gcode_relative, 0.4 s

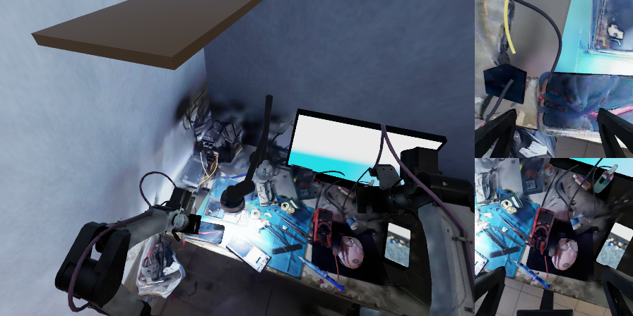R 272 -352 317, 47 0 -88, -1 -100 -1, 90. L 331 229 58, 39 -4 -92, -11 -99 0, 75. Camera -95 20 879, 69 2 -72, 2 -100 -1

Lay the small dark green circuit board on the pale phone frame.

T2 G91 G1 X6.7 Y14.4 Z-7.8 A0.1 B-0.4 C31.2 S62.3
